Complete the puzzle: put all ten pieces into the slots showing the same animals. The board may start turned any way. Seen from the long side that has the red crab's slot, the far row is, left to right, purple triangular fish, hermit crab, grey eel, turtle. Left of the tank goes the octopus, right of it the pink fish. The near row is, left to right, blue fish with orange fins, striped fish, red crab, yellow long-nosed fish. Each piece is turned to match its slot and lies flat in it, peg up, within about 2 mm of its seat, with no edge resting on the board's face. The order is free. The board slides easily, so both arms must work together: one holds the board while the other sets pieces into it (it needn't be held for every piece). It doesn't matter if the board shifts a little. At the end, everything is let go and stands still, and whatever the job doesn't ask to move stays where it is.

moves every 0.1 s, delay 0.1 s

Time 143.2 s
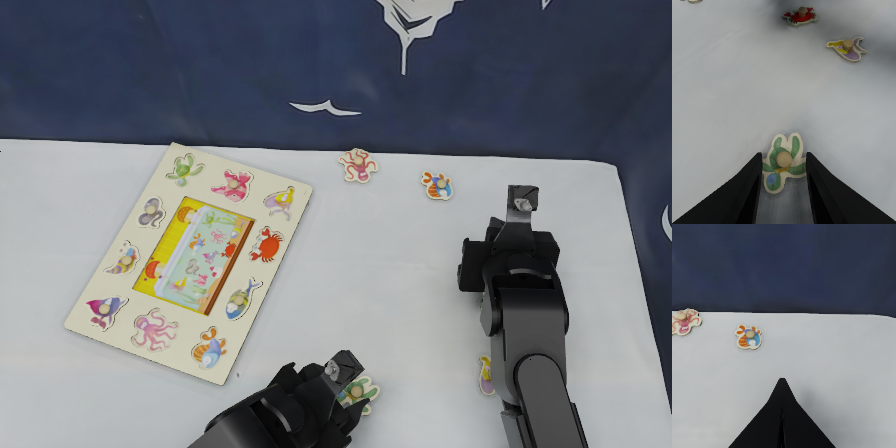C561 R546669346503550587600500497000e570664233 L504681297561564547562499422034e406660240

hold
L501503502
L503505503
L504505504
L504505502
L503505502
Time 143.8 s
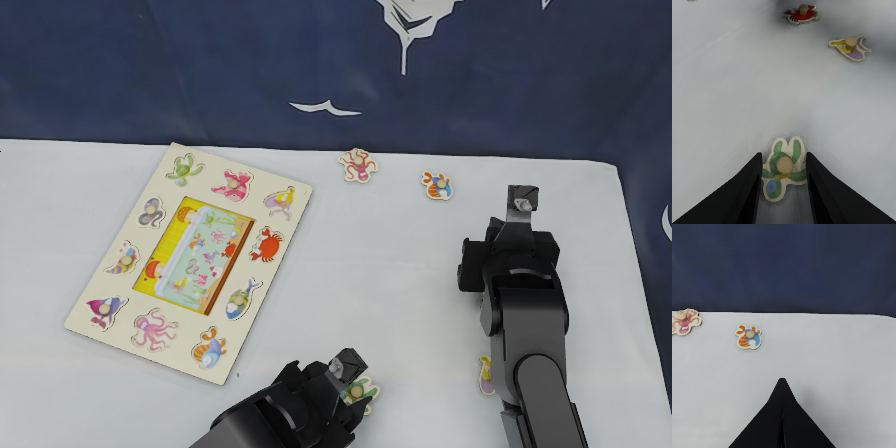C561 R546669346503550587600500497000e570664233 L505682298560564548562499422034e407661241

L501506501
L500505500
L500503499
hold
L500501499500500500466
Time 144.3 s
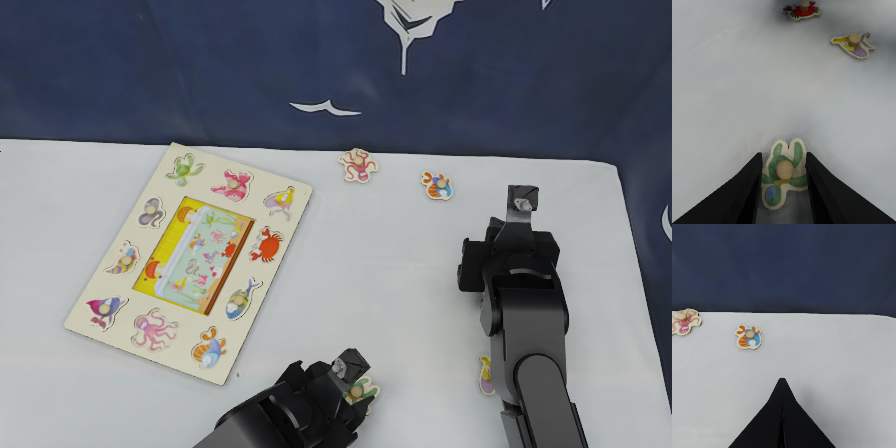C561 R546669346503550587600500497000e570664233 L506684299560564548562499422034e407661241

L500501499500500500466
L500501499499500500481
L500501499499500500488
L500500499500500500488
L500500499500500500488
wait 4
L500492500
L500484500
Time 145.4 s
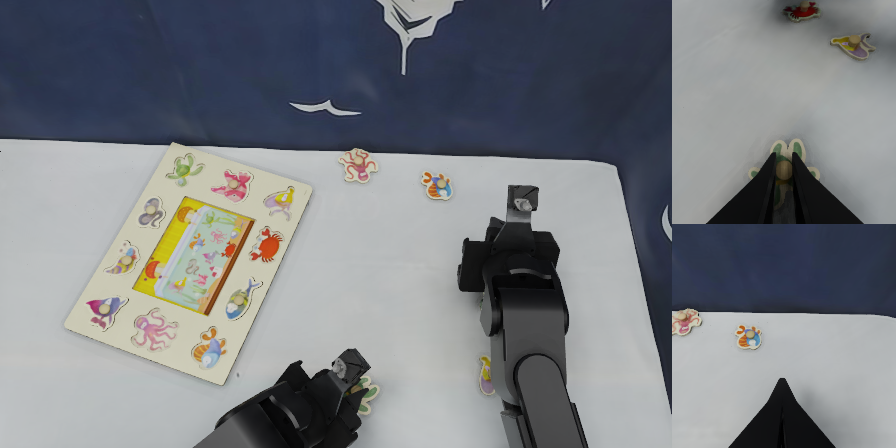C561 R546669346503550587600500497000e570664233 L505684298560565547562500422012e408661241

L494478512500495499490
L488472525500490497490
L491477523501493497490
L487481528502490497490
L482487531500485497490
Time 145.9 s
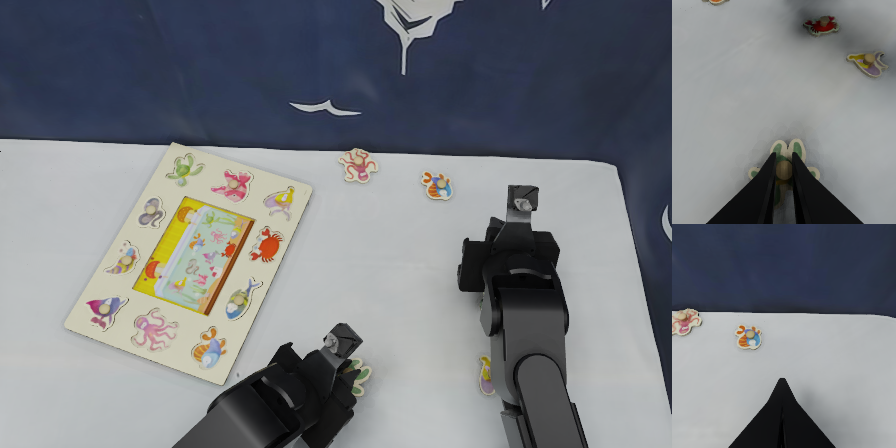C561 R546669346503550587600500497000e570664233 L502678304555566551569498428012e409661242

L486488528500488497490
L485491529500488498490
L479492534499485498490
L481494531499487498490
L481494531500487498490
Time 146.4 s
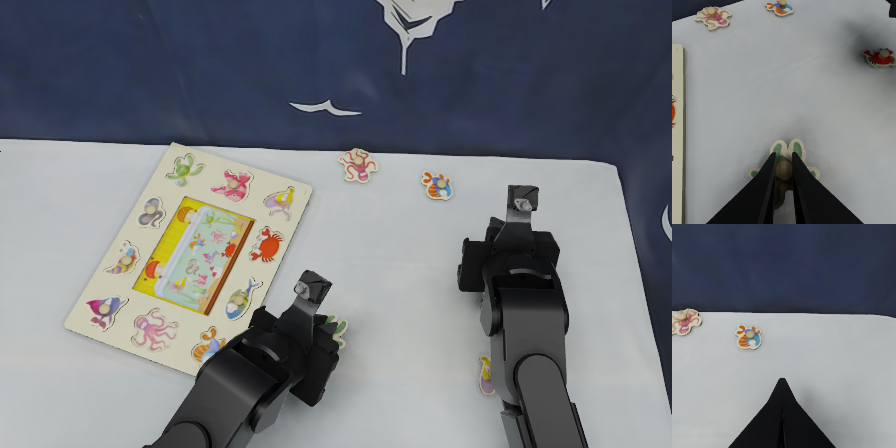C561 R546669346503550587600500497000e570664233 L495674318544565562584494446012e413663244

L478495534499485498490
L480495533499487498490
L479494533500487498490
L477496534499485498490e515503509
L479497532499487499490e515503509
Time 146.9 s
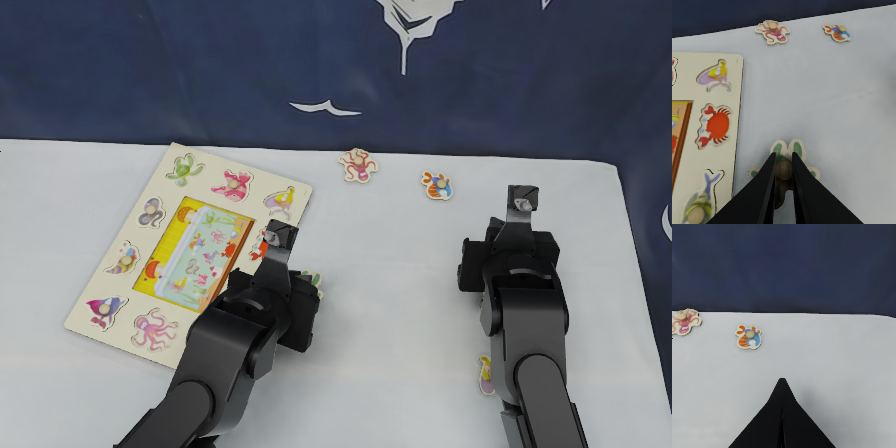C561 R546669346503550587600500497000e570664233 L487673330533566568593490465012e418664247

L479495533500486498490
L475496534500485498490
L477496532500486498490
R492497503499498500500 L476496532500486499490
R485493506499496500500 L476497534500485498490
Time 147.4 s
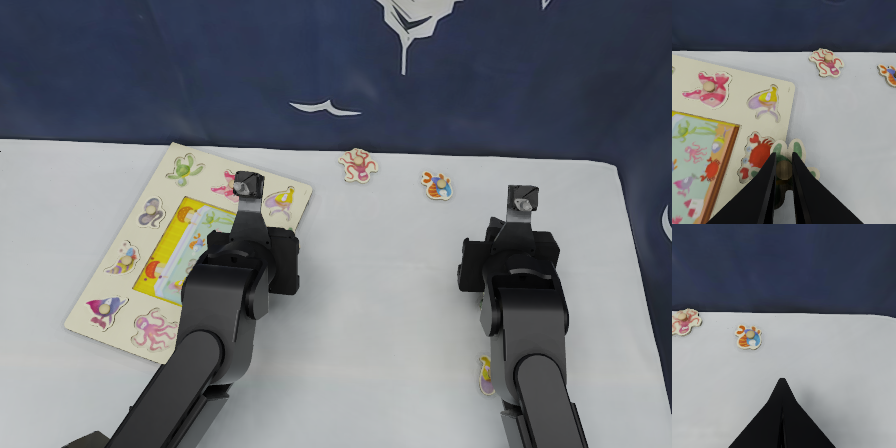C561 R546669346503550586600500497000e570664234 L479672345519566573598486487012e425664252

R483489508500496500500 L477497531500487498490
R473494509499492500500 L478497530500487498490
R466499511498489499500 L476498530500485498490
R466502513497490499500 L478498530500486498490
R467507513496490499500 L478498528500487498490
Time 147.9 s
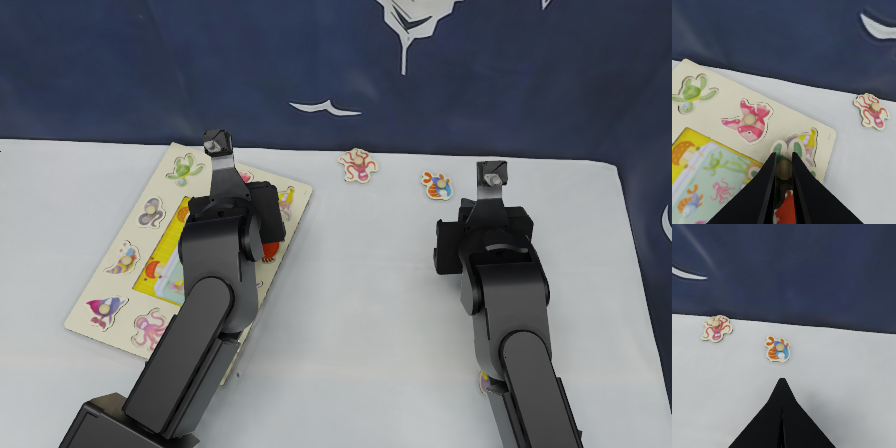C561 R534664352492552585600500510000e568664243 L469671360503566575598482512012e432663262

R465510512495489499500 L476500527500486498490
R465511513495490499500 L476500527500486498490
R464511514496490499500 L477502526500488498490
R463512513496489498500 L474503525500489498490
R465513512495490498500 L472506523499489498490e496490520
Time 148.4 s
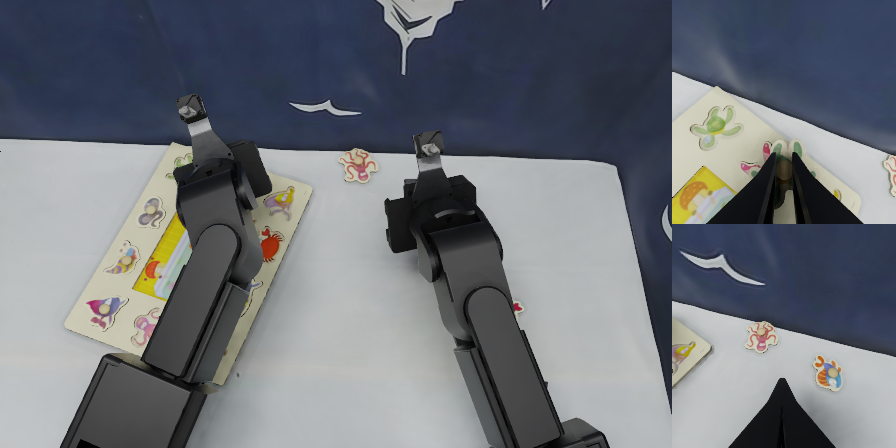C561 R516666359476556579596500529000e564662255 L460672373489565575593480531012e436660270

R466513512495490498500 L477507514499493498490e490493512
R465513512496490498500 L479506506
R466514512496490498500 L477509501
R465516512495490497500 L479509500
R466516513495489497500 L479510498
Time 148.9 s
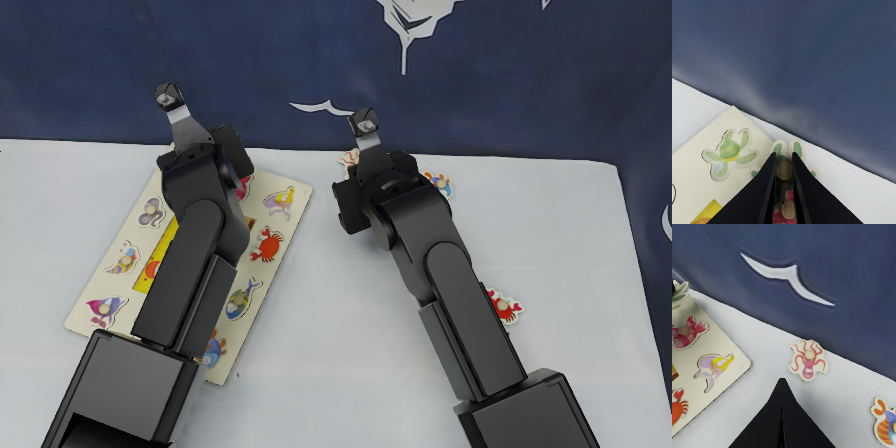C561 R501669365465560572590500544000e559659266 L454673377487565574591478535012e434658273

R465516512495489497500 L480511497
R471519511496491496500 L480511497
R474522507496492497500 L482510497
R481523504496494497500 L483508497
R486520503496495498500 L485508497
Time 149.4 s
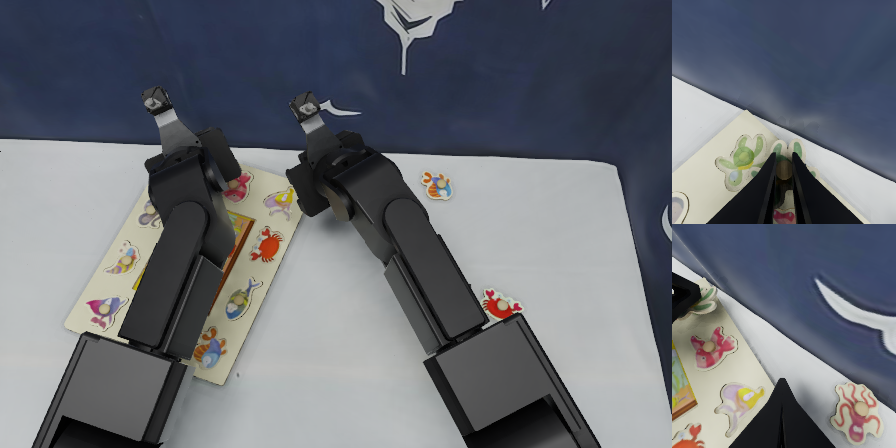C561 R486674371456564562581500558000e553653278 L450675377487565575591478535012e432658272

R494518500497497498500 L487507497
R501517498 L488506497
R503517495 L489505498e491499499
R504517494 L489505498e490499499
R506519493e509500498 L491502499
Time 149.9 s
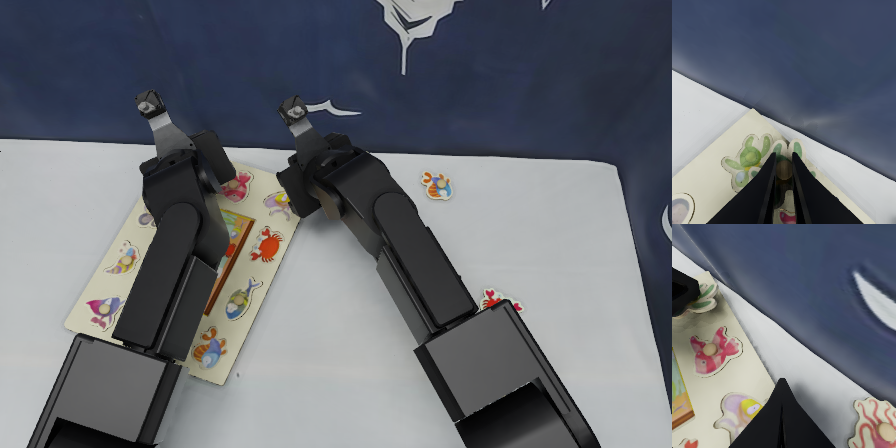C561 R483677372453565560579501561000e552652280 L446677377486566574590478537012e430658272

R507521493e510500498
R509520494498500497500 L502501499
R514520497499501497500 L502501499
R513518496498501497500
R511517495497501497500 L502500500
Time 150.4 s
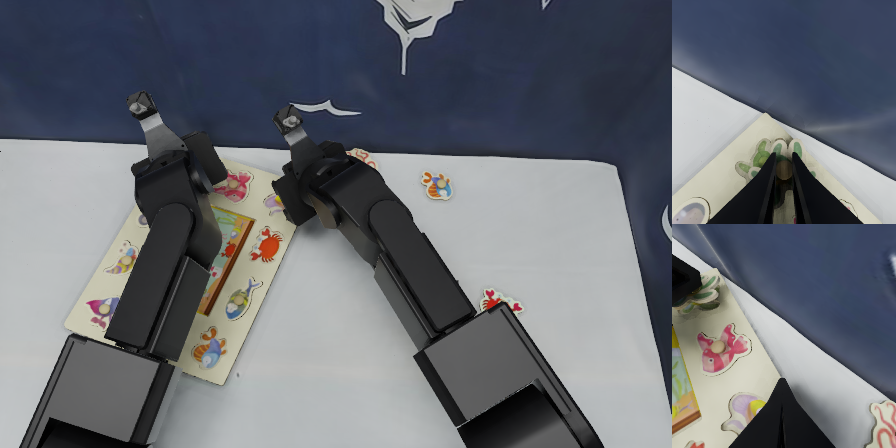C561 R481680370452564560578501562000e552652280 L445677377485566574590478538012e429658272

R509514496498500497500 L502500500
R509513497
R510513498
R510513498
R508511498
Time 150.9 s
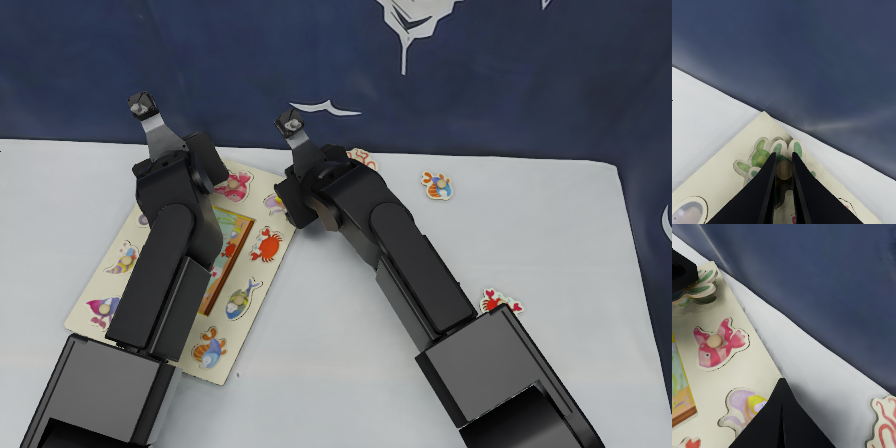C561 R482681370452565559578501562000e553652280 L446677377486566574590478537012e429658272

R504507498
R501503499
R501500500
hold
R501502499
R502505499
R502505498
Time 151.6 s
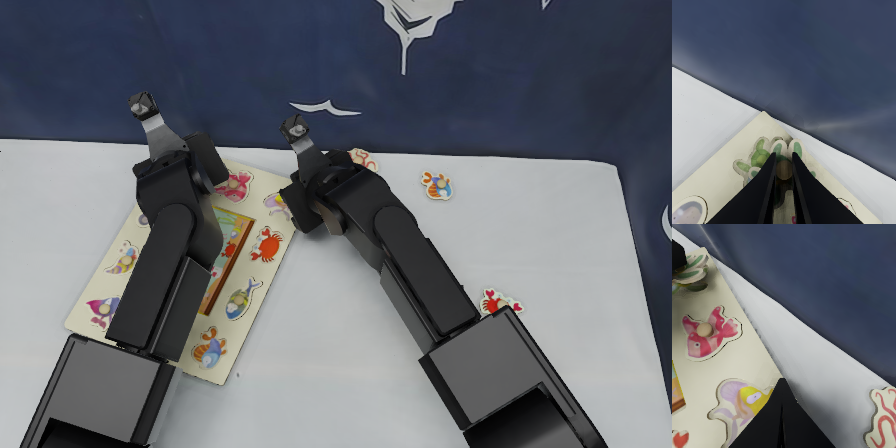C561 R483683370453566559579500562000e553652280 L446677377486566574590478537012e429658272

R502505498
R502505498
R502504498
R502505498
R502504498
R502504499
R502504498
R502504499
R502504499
R502504499
R502504499 L497501500
R502504499 L494502500
R502504499 L491503500
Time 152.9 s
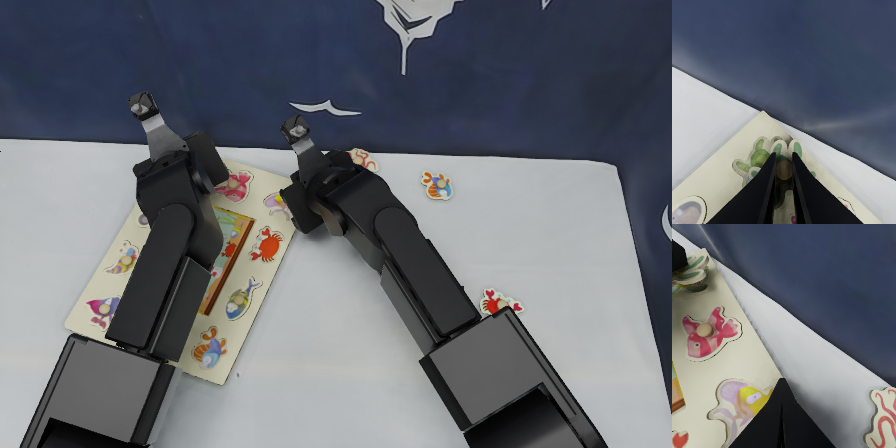C561 R483683370453566559579500562000e554652279 L446677377486566574590477537012e429658272

R502504499 L489505499
R502504499 L489506498
R502504499 L491506498
R502504499 L492504499
R502504499 L493504499
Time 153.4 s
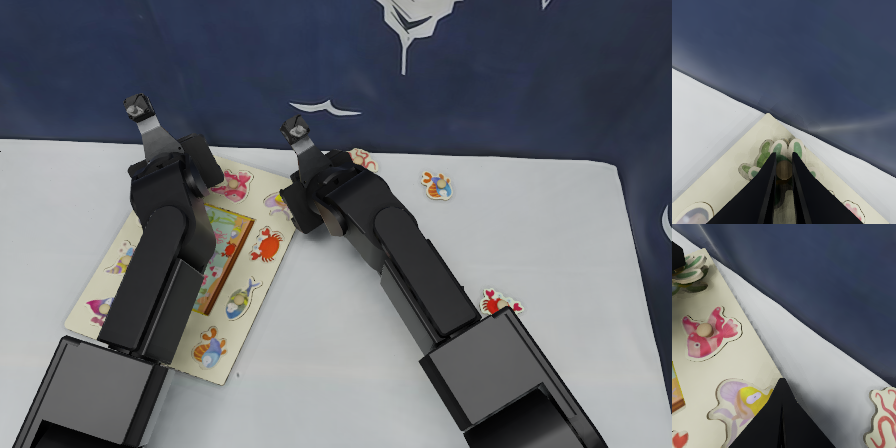C561 R483683370453566559579500562000e554652279 L444678377487566574591478536012e427658271

R502504499 L494504499
R502504499 L494504499
R502504499 L493504499
R502504499 L494503499
R502504499 L495502499
R502504499 L497501499
R502504499 L498501500
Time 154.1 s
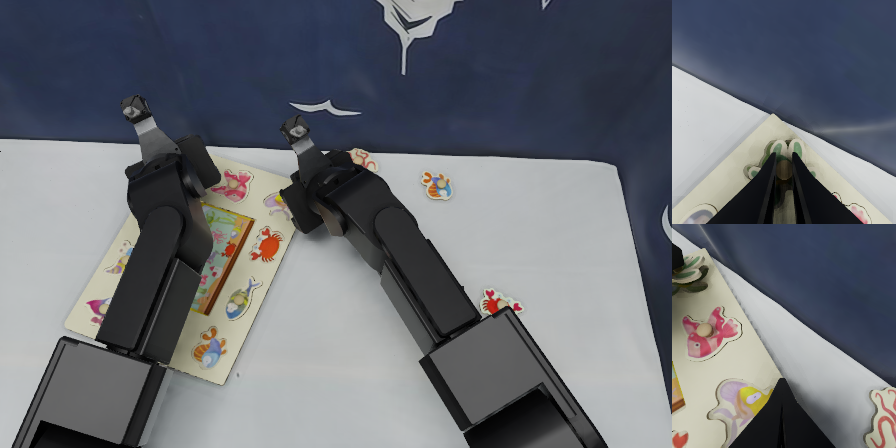C561 R483683370453566559579500562000e554652279 L443679377486566574590478537012e427658271

R502504499
R502504499
R502504499
R502504499
R502504499 L498501500
R502504499 L495503500501499500490
R502504499 L493504500
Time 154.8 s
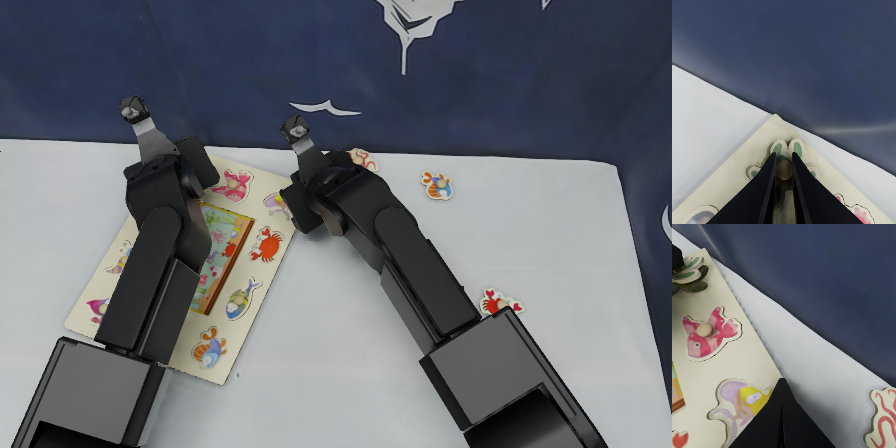C561 R483683370453566559579500562000e554652279 L442679377486565574590478537012e427658271

R502504499 L494505498
R502504499 L495504499
R502504499 L496502500
R502504499 L496502500
R502504499 L496502500
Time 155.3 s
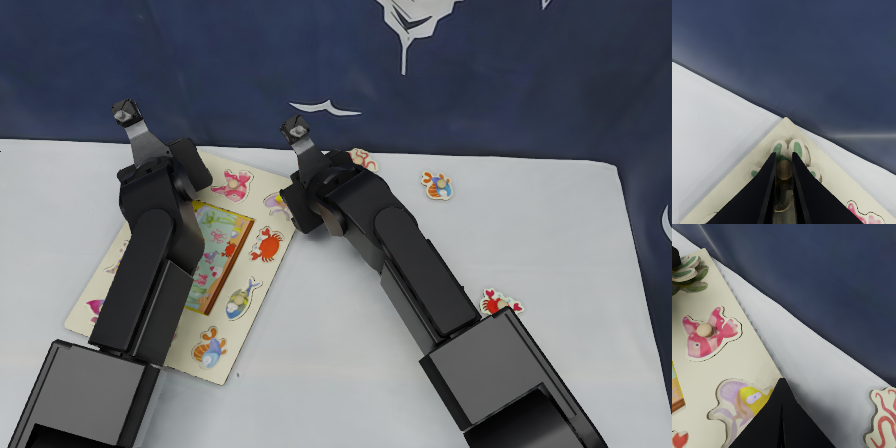C561 R483683370453566559579500562000e554652279 L440680377486565574590478537012e426658270

R502504499 L497502499
R502504499 L499502499
R502504499 L500502499
R502504499 L500502499
R502504499 L500502499
R502504499 L500502499
R502504499 L500502499
R502504499 L500502499
R502504499 L500502499
R502504499 L500502499
R502504499 L500502499
R502504499
R502504499
R502504499
R502504499
R502504499 L500501499499500500514
R502504499 L500501499499500500514
R502504499 L500501500500500501512
